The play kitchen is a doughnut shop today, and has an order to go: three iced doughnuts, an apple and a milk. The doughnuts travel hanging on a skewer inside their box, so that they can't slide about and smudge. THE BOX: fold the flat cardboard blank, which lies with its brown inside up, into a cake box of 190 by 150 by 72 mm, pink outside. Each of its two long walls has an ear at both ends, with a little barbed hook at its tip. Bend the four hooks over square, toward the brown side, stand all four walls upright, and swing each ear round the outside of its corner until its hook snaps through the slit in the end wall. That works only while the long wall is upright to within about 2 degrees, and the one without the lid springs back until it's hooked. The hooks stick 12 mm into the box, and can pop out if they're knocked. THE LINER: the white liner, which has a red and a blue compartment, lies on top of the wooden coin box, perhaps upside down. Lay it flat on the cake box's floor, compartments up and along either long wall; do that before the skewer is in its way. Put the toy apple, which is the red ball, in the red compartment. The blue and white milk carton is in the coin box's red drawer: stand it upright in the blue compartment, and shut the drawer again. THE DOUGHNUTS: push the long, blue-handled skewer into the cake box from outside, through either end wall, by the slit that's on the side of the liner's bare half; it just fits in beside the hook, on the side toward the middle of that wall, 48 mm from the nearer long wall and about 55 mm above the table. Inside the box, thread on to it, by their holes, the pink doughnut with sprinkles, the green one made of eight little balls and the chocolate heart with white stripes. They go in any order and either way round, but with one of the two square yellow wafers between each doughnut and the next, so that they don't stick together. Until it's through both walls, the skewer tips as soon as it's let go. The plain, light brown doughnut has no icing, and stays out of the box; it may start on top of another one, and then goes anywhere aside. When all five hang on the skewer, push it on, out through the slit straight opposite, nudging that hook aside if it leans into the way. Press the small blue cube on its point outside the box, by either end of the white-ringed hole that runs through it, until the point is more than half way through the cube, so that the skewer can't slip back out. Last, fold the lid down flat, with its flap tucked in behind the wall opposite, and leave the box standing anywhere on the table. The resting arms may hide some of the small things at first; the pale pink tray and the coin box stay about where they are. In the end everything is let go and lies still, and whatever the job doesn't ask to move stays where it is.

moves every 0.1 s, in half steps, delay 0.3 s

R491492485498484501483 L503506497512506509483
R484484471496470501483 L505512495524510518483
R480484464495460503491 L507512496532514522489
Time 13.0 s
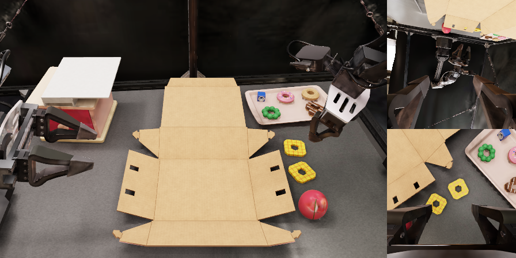C543 R561608366476595520443503418062 L464584329597521514483515597063

R476482465495456505500 L509510496532514522500
R473484469494456507500 L510510494531516524500
R470486470494458507500 L510512494529518524500
R470488470494458507500 L510510494527518523500
R470490472494458507500 L510510494527522523500
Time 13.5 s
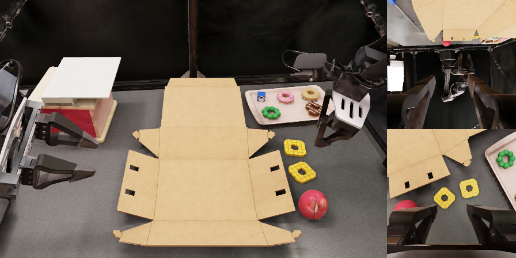C543 R559608360474596510466501406046 L464589329594534511491494599046

R472492472494458507500 L510510492527524523500
R472492472494460507500 L510510494525526525500
R472492472494460507500 L510512494523526524500
R474494473492460506500 L510510494517526523500
R474494471493460504500 L509510496511524521500
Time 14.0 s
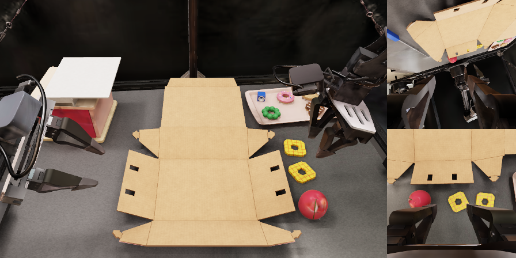C543 R555608353471596496502497400046 L464594328586551508509470595046

R474492473493460504500 L509508496509522521500
R474492471493460504500 L512508495509524521500
R474494471493458504500 L509510496513528522500
R474494471493458504500 L509510496511528521500
R475494469493458504500 L509512496511530521500
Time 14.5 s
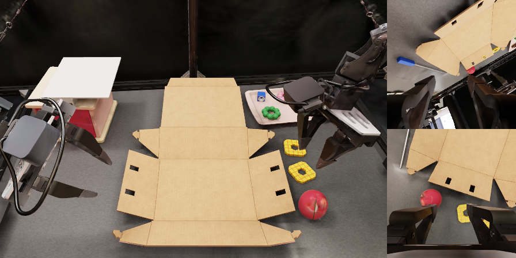C543 R552609346473595483535493406046 L465599327575567500537459583046

R475496467493458504500 L511510497507532520500
R476494463493456504500 L511510497507532520500
R476494463492456506500 L509510496504532517500
R476494463493456504500 L510510494502534517500
R476496465493456504500 L510512494498536516500
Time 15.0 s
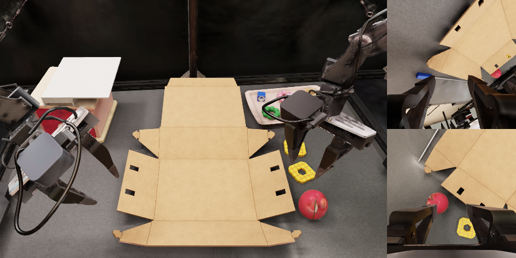C543 R548610341480594471563489423046 L465604326559580490565460565046

R478496464493456504500 L510510492496536516500
R478496464493456504500 L510510492495536513500
R478496464493454504500 L508510492493536513500
R478496464493454504500 L510510492489538510500
R480496462491454504500 L510510492487538509500
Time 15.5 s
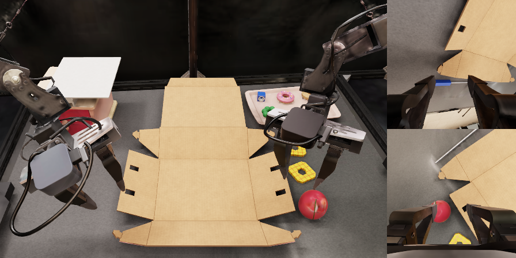C543 R545612334491592462585488449046 L466609324541588477586470541046

R480498462491456504500 L509514490484536508500
R482498465493458504500 L511514488482532506500
R484494473495470505500 L509508490486520505500
R487494476495478503500 L510496494491508502500
R491496479497484503500 L508490494
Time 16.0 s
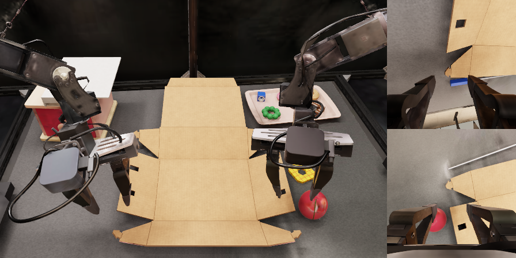C543 R542614328504590456597487482046 L466615323523589460597480513046

R490498481497486503500 L507488498
R490496481497486503500 L507488498
R490494483497486503500 L506488499
R490494483497486503500 L504490499
R490494481497486503500 L504492499
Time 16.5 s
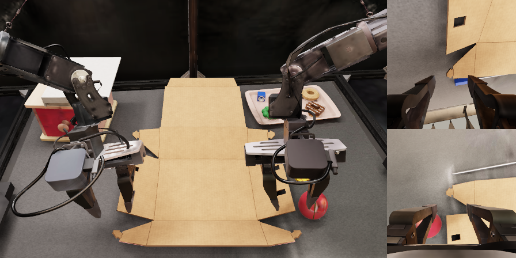C543 R541615324510589456599487496046 L467616322518588455598483508046

R494494484497490503500 L502494500
R493490488497494503500 L504494501
R494488490
R492488492
R494488492
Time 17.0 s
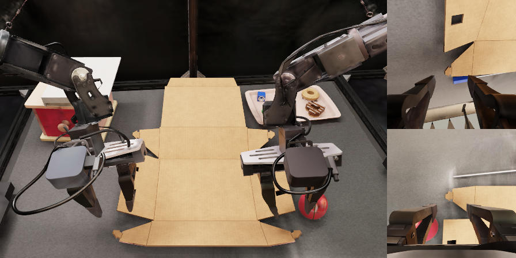C543 R540617322513589456599487504046 L467615322519587455598483508046

R494488492
R496488493
R497492495
R497494497
R498494500
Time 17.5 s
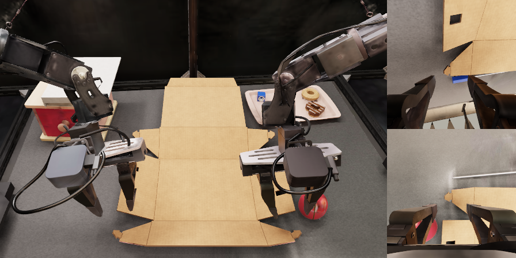C543 R540616322513588455599487505046 L467615322519587455598482508046

R498494500
R498496500
hold
hold
hold
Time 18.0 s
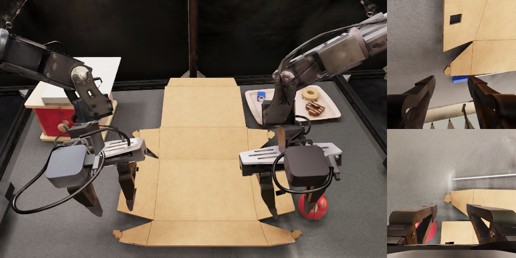C543 R539616321513588455599488505046 L467615322519587455598482508046

R502504499501506515500 L500510492500494490500
R505510495502514527500 L499522485501488478500
R514518493500518533500 L497532481500486475500
R516520494500520533500 L497534481498488481500
R518522494500520533500 L498536481498492491500
R518522494499520531500 L502534482499494498500
R517520496500514518500 L496530483
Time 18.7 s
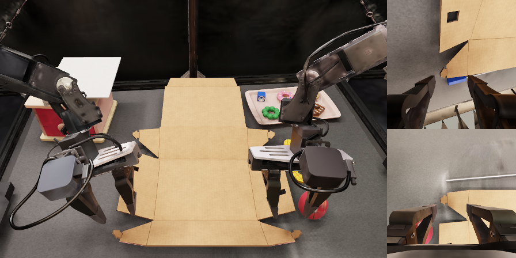C543 R539616320494589455600506498046 L469618320533584457594469513046

R516524496501516515500 L492522484
R514526493500516518500 L489516487499502506500
R514524495499512512500 L486514488499502506500
R513524497500508502500 L486514488499502506500
R511524497499506496500 L486514490499502506500
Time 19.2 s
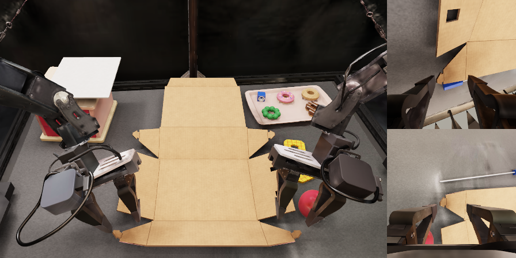C543 R540617319469585457595529488046 L471621319539582458592464517046

R510528494499502494500 L489512493
R509530496499502494500 L493508496
R511532497500502492500 L497504497
R514530495500502492500
R515526498500502492500
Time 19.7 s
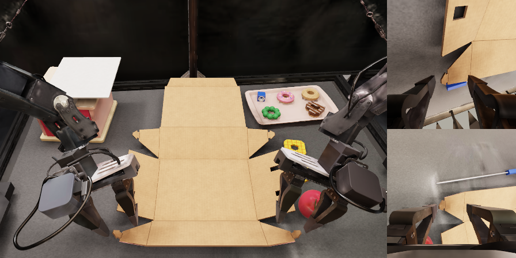C543 R539619318462582458592535484046 L469622318537583458593466516046

R515522498500500492500
R514520501499500494500
R516522502500500492500
R514520501500502492500
R512516501499502494500
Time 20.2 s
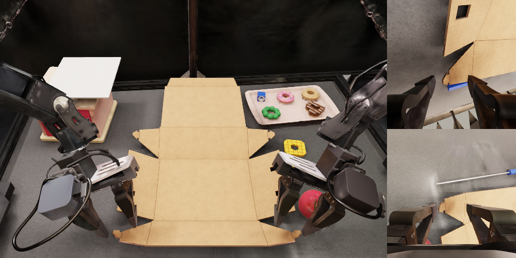C543 R539620317462582458592535484046 L469623318537583457593467516046

R508510502
R503506503
hold
hold
hold
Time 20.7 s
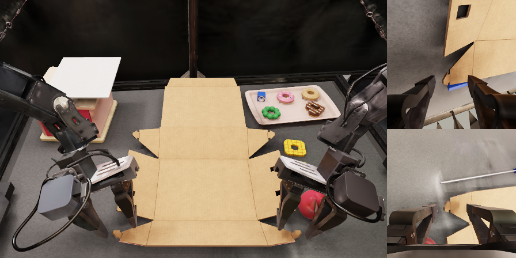C543 R541623317464583458593532484046 L469623318537583457593467516046

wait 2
R500500500500500500495 L500500500500500500495
R500500500500500500495 L502500500500500500495
R500500500500500500490 L500500500500500500490
R500500500500500500490 L500500500500500500490
R500500500500500500490 L500500500500500500490
R500500500500500500490 L500500500500500500490
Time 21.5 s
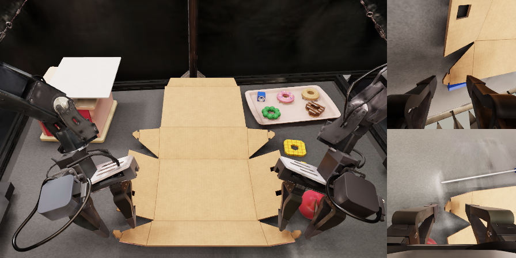C543 R541623317464584458593532484040 L469623318537583457593467516041

R500500500500500500490 L502498500500500500490
R500500500500500500490 L500500500500500500490
R500500500500500500490 L500498500500500500490
R500500500500500500490 L502498500500500500490
R500500500500500500492 L502500500500500500491
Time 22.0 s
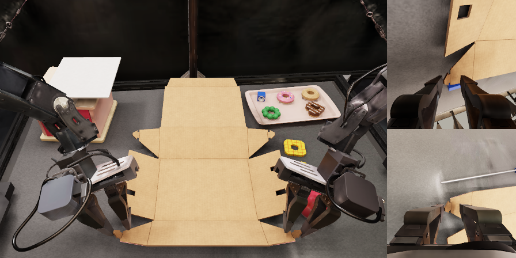C543 R541623317464584458593532484022 L469623318537583457593467516023

R500500500500500500494 L502500500500500500493
R500500500500500500495 L502498500500500498495
R500500500500500500495 L502498500500500498495
hold
hold
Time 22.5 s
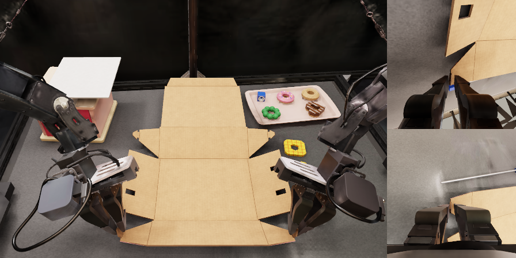C543 R541623317465584458594532484004 L469623318536583457593467516006

hold
R500500500500500500505
R498498500501492488500 L502500500501508515505
R498498500500486473500 L502500500500514527500
R496496501500482465500 L502498500499520537500
R495496505501480463500 L501498502501522539500
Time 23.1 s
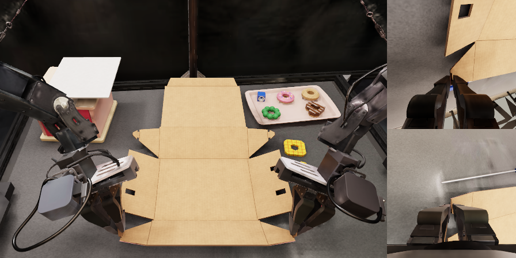C543 R541623317466584458594530485003 L469623318535583457593468516003

R493496504501478461500 L500500502503522540500
R492496506501478461500 L500500502503522540500
R493494504501478463500 L500500502503522540500
R495494505501480463500 L501500504501522539500
R495494503501480463500 L501498504501522539500
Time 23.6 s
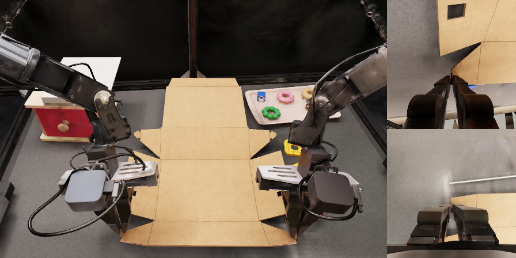C543 R541624316496589455600504498003 L469623317507588454600494503003

R493494502501480461500 L499498504502522542500
R496494501502486476500 L500496502502516527500
R496494501502494490500 L498496501501508513500
R496492499 L498496501
R496492499
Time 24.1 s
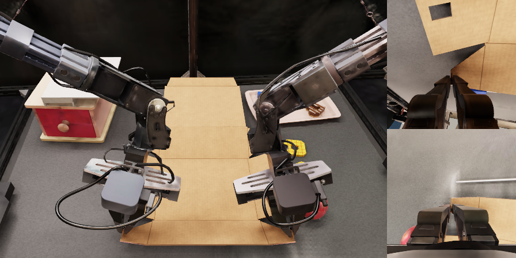C543 R541624317528585456596475512003 L470623318474585455597523488003

R498492500
R496492499 L500496500
R497494497
R499496498
hold
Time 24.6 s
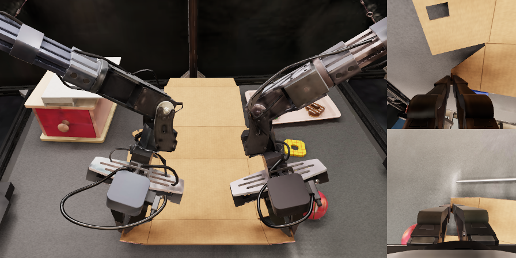C543 R540624317531585457595472513003 L470623318471585456596526486003

hold
R498496500
R498496500
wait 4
R490486524508500508540 L499488529512500493540
R480476549517500514540 L499474555522500485540
R481478545515500514531 L502474552520500484532
R481484553520502517511 L497478561525498481512
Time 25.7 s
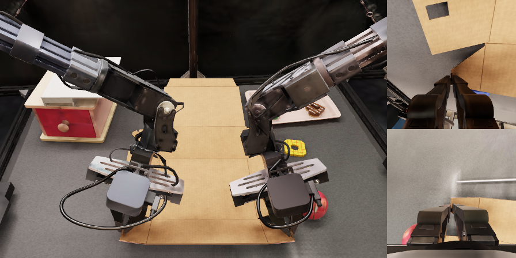C543 R540623318531585458595472514008 L469622318470585457595527486008

R480488565527502523500 L495482571532496479500
R483490576531502526500 L495482585537496474500
R493494581533504525500 L495484589538496472500
R498498582533504525500 L494486591540496471500
R501500581533502525500 L492488591540496473500
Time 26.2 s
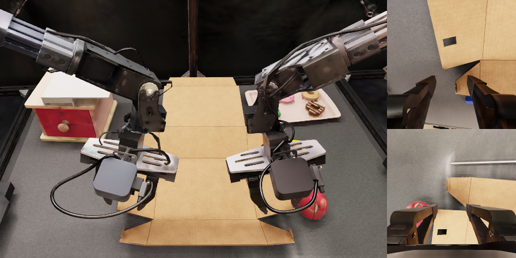C543 R536619328518595473598484512045 L469619330480595474598518488045

R507502582533502525500 L492490591540498473500
R509502582535502525500 L492490591540498473500
R513504581535502525500 L494490591540498471500
R515506580533500525500 L492492591540498473500
R520508579533500525500 L494496591540498473500
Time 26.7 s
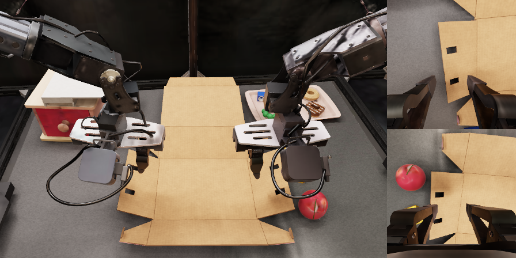C543 R534616344498600498600502509045 L468617348499600503600501492045

R524508580533500525500 L493498589540498473500
R526510577534500523500 L496504592537500474500
R526512570532500522500 L499510588534502478500
R523512551521500513500 L498510565524500485500
R522518546518498511500 L499516537512502493500
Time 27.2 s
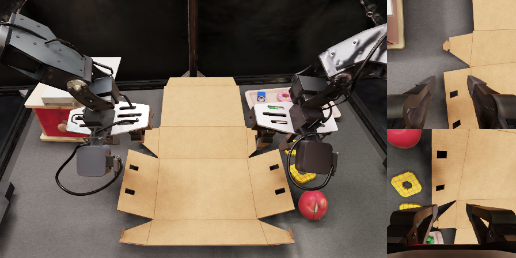C543 R537615360477594523597521511045 L467616366518593532598484491045

R522524546517498508500 L500522518
R522526546515498508500 L499522512
R520524538512498503500 L497518512
R512528526506498499500 L499520512
R508530518 L499522514
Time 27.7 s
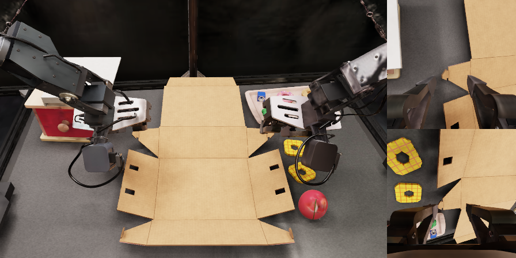C543 R540616371465585539594532515045 L468618376526586544596477488045

R505536512 L501520513
R508532508 L499516512
R509532506 L500508510
R509530506 L498504508
R508530508 L498502508
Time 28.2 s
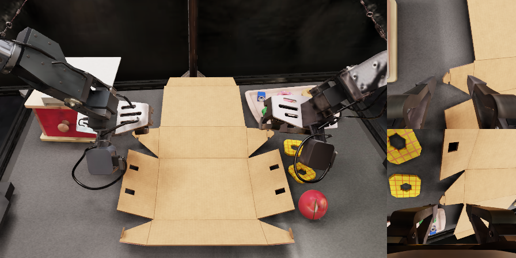C543 R540617376462582542592534517045 L469621377526586544597477488045

R506530508 L498502508
R506530508 L501502506
R507526506 L499502504
R507522504
R507520504
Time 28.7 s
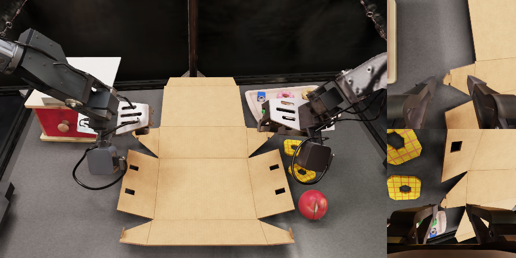C543 R540620377462583542593533517045 L469622378526586544597477488045

R507518504
R507518504
R505512503
R504508501
R502504500
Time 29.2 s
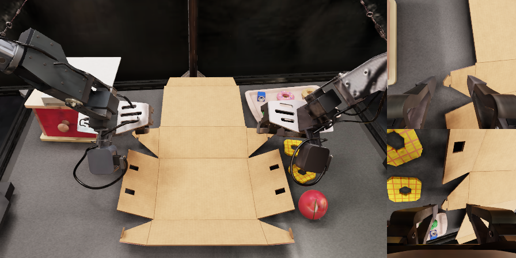C543 R540622377463583542593533517045 L469622378526586544597477488045

hold
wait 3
R500500502502500500495 L500504498500500500495
R501500502502500500495 L500506500500500500495
R500500502500502500490 L500504500500500500490
R502500500500502500490 L500502498500502502490
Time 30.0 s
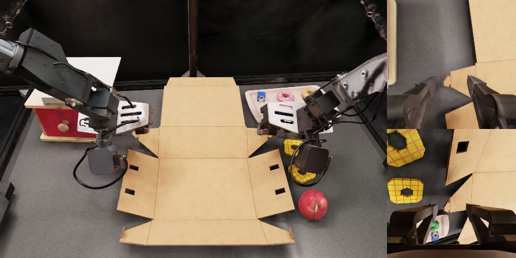C543 R540623377464584542593532517044 L469622378526586544597477488044

R501500502500500500490 L498500500500500502490
R500498502500500500490 L498500500500500500490
R502500500500500500490 L502498500502502500490
R500500500500500500490 L500500500500502500490
R500500500500500500490 L500500498500500500490
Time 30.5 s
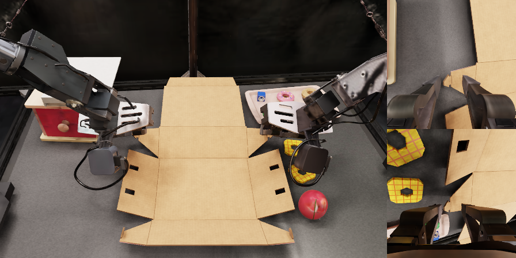C543 R540623378464583542593532516028 L469623378526586543597476489029

R498498500500500500491 L499500498500500500490
R500498500500500500493 L500500498500502500492
R500500500500500500494 L500498500500500500494
R500500500500500500495 L500500498500500500495
R498500500500500500495 L500500498500502500495
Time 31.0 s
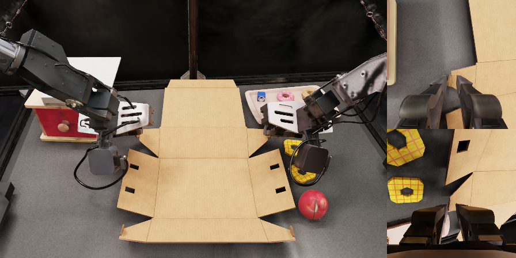C543 R540623378464583542593532516010 L469622379526586544597477489011

hold
hold
R498500500501506488500 L502500499499494512500
R498500500500514473505 L502500499501488523505
R499500498499520463500 L502500499501484531500
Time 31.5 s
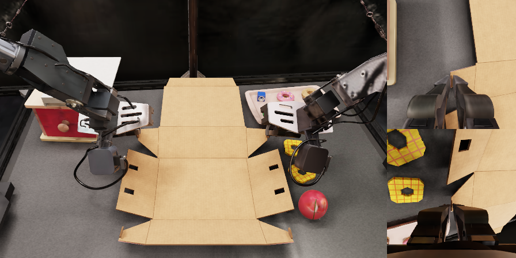C543 R540623378464584542593532516003 L469622379526586544597477489003

R498500493497522460500 L502500499500484533500
R499498496499522461500 L502502499500482535500
R497498495499522463500 L502500500500482535500
R497500495499522463500 L502500500500482535500
R497498495499522461500 L502498500500482535500
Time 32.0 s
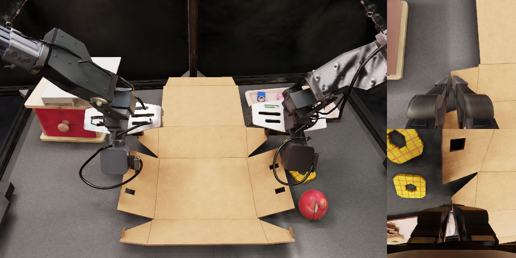C543 R540623379488588545599510506003 L469622378506589545600494498003

R499498496499522461500 L502498500500482535500
R499496496499522461500 L500498500500482535500
R499496496498514475500 L500498500499488522500
R499496496499508489500 L500498500500494510500
R499494498
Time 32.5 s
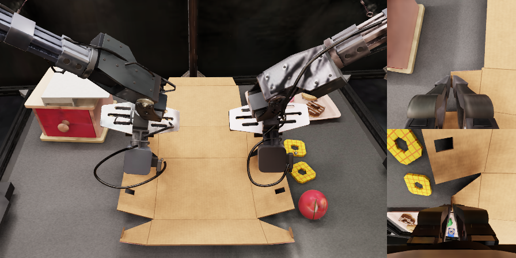C543 R540624379522587545598480491003 L469623379477587544597520511003

R499494498
R499494498
R499496498
hold
hold
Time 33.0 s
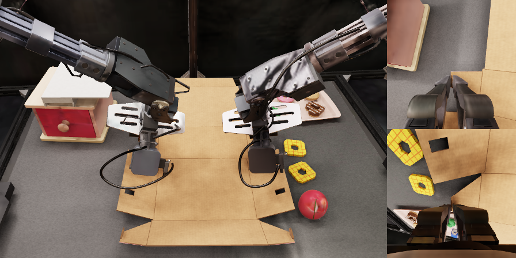C543 R540624378530585543595473486003 L469623378470585543595526514003

hold
R500486482493496511530 L500488482493502488530
R500476465486494523530 L500476465485506476530
R503474455483490535519 L499470454482510465520
R506478450480488538500 L495472452481510460500
